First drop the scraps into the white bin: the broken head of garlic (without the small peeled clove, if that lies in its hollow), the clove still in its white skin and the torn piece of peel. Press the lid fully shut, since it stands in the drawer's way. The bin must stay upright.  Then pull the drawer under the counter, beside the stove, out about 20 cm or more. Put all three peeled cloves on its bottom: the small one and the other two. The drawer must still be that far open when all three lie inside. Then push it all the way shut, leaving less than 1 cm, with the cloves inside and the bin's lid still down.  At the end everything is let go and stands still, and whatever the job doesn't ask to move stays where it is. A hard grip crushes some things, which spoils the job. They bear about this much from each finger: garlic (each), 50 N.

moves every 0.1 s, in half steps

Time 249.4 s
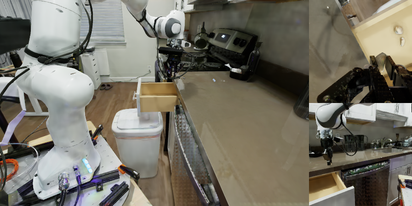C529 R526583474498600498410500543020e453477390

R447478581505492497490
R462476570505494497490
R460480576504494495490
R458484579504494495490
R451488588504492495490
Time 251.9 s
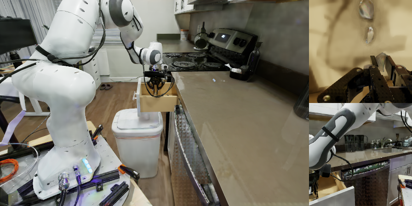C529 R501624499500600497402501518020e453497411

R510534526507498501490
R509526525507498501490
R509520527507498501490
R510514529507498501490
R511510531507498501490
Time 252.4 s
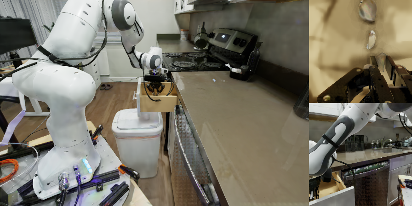C529 R501630499500600497402500517020e454500412

R511510531507500501490
R512510533509500500490
R512510533509500500490
R512504533507500501490
R511498531507500501490
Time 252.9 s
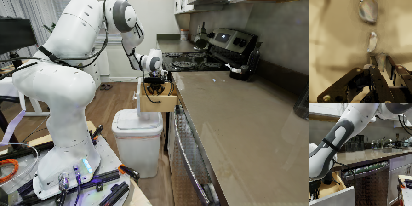C529 R501633499500600497402500517020e455501413

R512494533507500501490
R509492532507500501490
R509492532507500501490
R509492532507500501490
R509494527506500499490
R506498519
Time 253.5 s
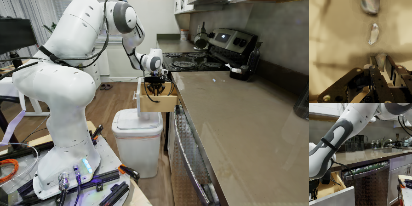C529 R502632502501600499402501517020e455502414

R501502511
R500502504
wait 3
R498498497
R498498497
R498498497
R498498497
R498498497
R498498497
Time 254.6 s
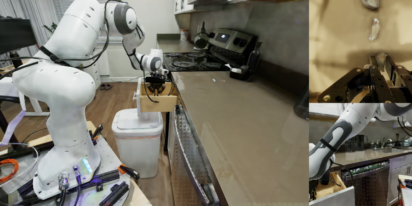C529 R503633503500600500402500517020e455503414

R498498497500500500517
R498498497500500500517
R498498497500500500517
R498498497500500500508
R498498497
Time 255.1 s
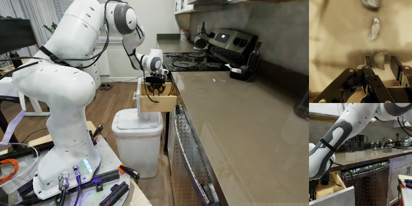C529 R503633503500600500402500517036e455503414

R498498497
R498498497
R498498497
R499496498
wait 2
R501452497498510501500
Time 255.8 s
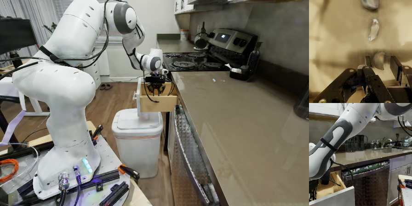C529 R502632503500600501402500518036e455502413

R501404497498520501500
R500362496498530501500
R495336491497538502500
R482330485497544502500
R472338479496548500500
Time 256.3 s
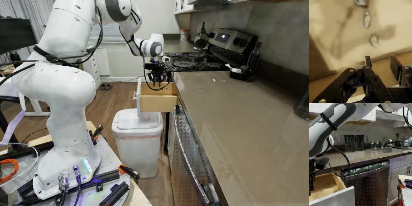C529 R503607504501600503406500534036e451491407

R442372466497552499500
R417406455496556498500
R401450448496554498500
R397478444497550495500
R404494444498546492500
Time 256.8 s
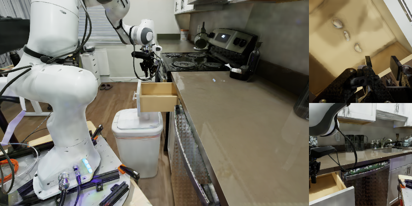C529 R487592499501600503420499560036e442479397

R412502447500544491500
R417502451501542490500
R419500452501540490500
R445496464501530490500
R444496467501530490500
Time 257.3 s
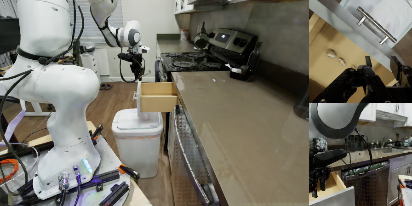C529 R471593492504600502434501575036e435473390

R443496468503534489500
R436500468503538489500
R427512468503544489500
R427524468505548488500
R447522475505540488500
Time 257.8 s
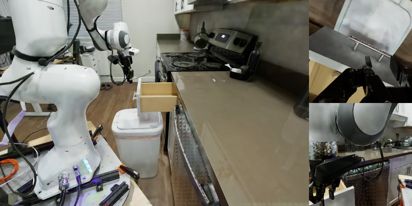C529 R456596486508600502454502589036e431470385

R464542481505540488500
R477558488505544488500
R490554494503538489500
R502570503503538489500
R510584513503536489500
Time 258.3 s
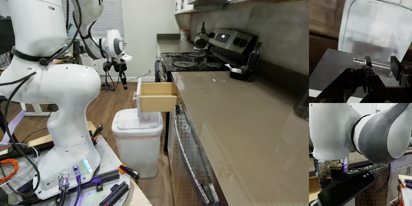C529 R450604481511599502473501596036e428470385

R517592518503536489500
R515578519503528489500
R519570521501522490500
R519560521502516492500
R520552523502514492500
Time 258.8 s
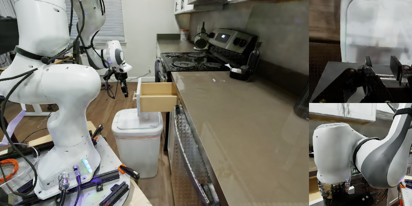C529 R451618480514599501489501599036e427475394

R519546526502512492500
R518540527501510493500
R516534528501508493500
R514530529501506493500
R514528529501506493500
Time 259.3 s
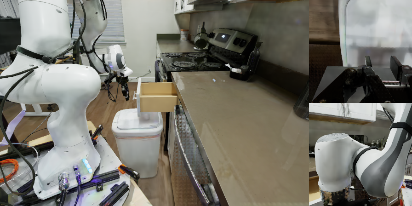C529 R453623480515599501493500600036e427477398

R513528527501506493500
R513530527501506495500
R513526527501506495500
R511520528501504495500
R511514528500504496500
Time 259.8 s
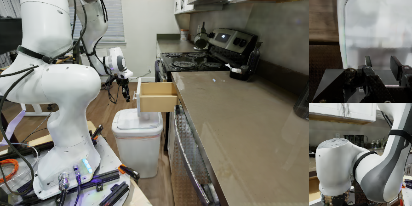C529 R453627480515599501495500600036e427479400

R509510527500504496500
R510508526500504496500
R509510525500504496500
R509510520
R507508512
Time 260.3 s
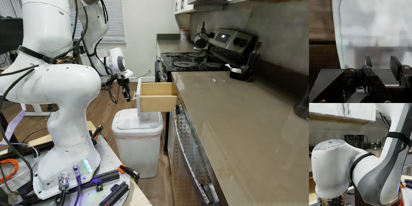C529 R454627483517599502496499600036e427481402

R505506504
hold
R501496497
R500494496
R500494496
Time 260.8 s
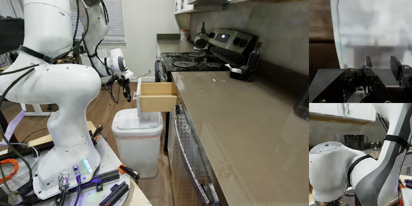C529 R455628484518598501496500600036e427482403

R500496496
R497496495
R497496495
R495496496
R495496496
R513494495500500500500
R529492495501500497500
R553492495
R567494496501498495500
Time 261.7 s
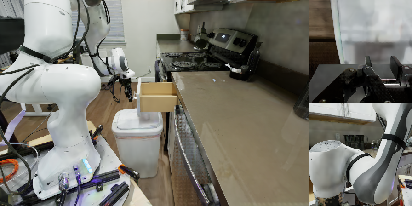C529 R458628484519598500497500600036e428481403

R584496498501498493500
R596498503500496491500
R604498505501496490500
R618500509501496490500
R624502512501496490500
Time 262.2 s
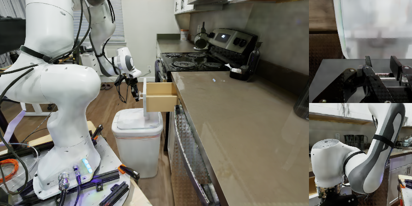C529 R471626482522598500498501600036e431482403

R619506515501496490500
R621508519502496487500
R624508519502494487500
R615508520502494487500
R618508521503494489500
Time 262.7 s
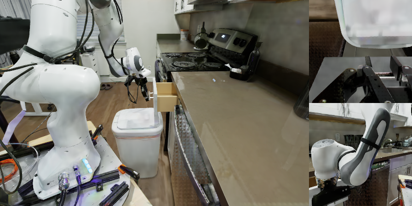C529 R488626482527596499499502600036e436484405

R623508522505494488500
R616508522505494488500
R621508523504494486500
R626508523502494487500
R611508522503492489500
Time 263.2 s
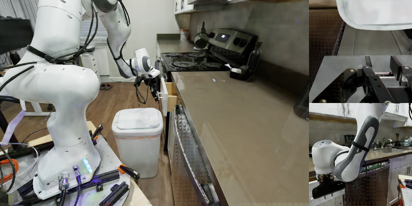C529 R503626483530595499499501600036e440487407

R602508522504492491500
R591508522502492492500
R579508522503492494500
R573508523501494495500
R565508521502494496500
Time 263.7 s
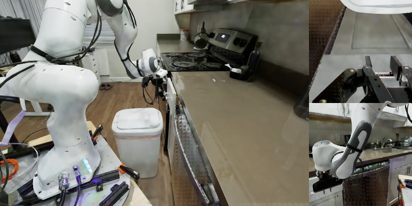C529 R517626483533594499499501600036e445491409

R559508522502494496500
R551508521503494498500
R549508521503494498500
R547508522503494498500
R547508522502494499500
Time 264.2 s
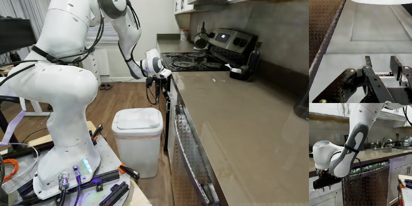C529 R523626483534594500498501600036e448493409

R547508522502494499500
R547508522
R540508521
R537506520
R530504520
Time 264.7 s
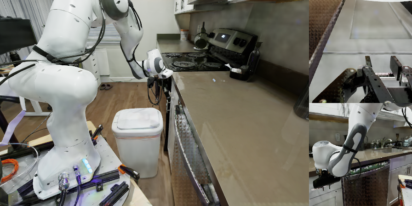C529 R525627484533594500497501600036e450493410

R524504518
R517504518
R512504516
R505504518
R503504517
R503504517
R503504517
R503504514
R503506514
R502506512
R504508511
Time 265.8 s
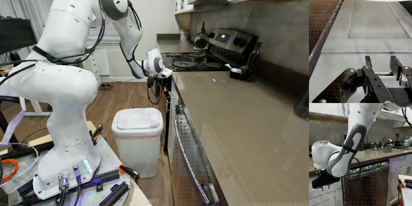C529 R525626485534594500497501600036e449494410

R504508507
R504508502
R503504501
hold
hold
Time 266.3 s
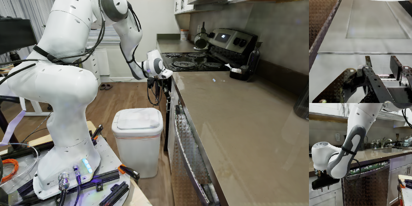C529 R525627486534594501496500600036e449495411

hold
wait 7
R471488498500500500540
R442480496500500500540
R419474495500500500540
R419478486500502500539
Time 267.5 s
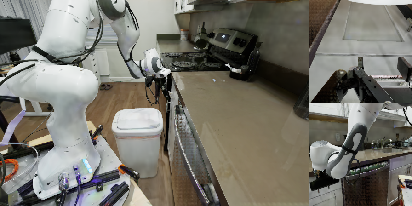C529 R520625488535594502493500600063e446493411

R409448478500506500530
R405418471498506501520
R425426469498506501511
R445446464497506502500
R469474462497506502500
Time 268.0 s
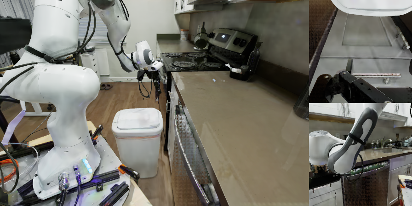C529 R508614489534594504493498600088e439485405

R484496463496506500500
R488504467496506500500
R489506472496506500500
R488502479497506499500
R490496487
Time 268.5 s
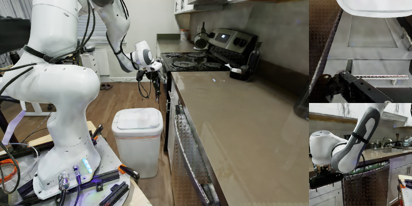C529 R508615485534594502495500600088e439484404

R493494495
R496494500
hold
hold
hold
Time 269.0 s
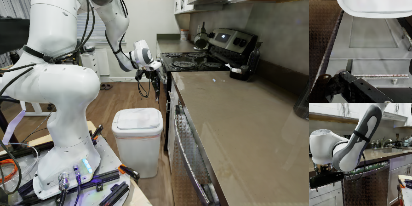C529 R506614485534594501496500600088e438483403

R503504501
R503504501
R503504501
R503502501
R504502502
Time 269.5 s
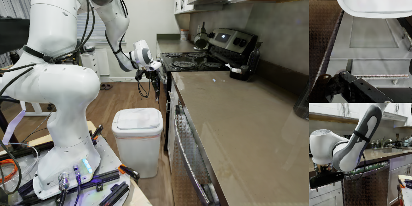C529 R507614485534594501496500600088e438483403

R502502503
R502502503
R502502503
R502502503
R502502503
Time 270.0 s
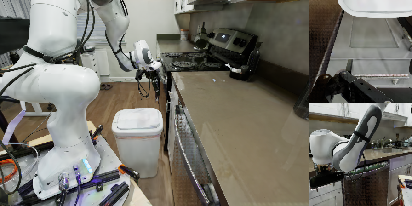C529 R507614485534594501496500600088e438483403

R502502503
R502502503
hold
R502500503
R502500503
R502500503
R502500503
done
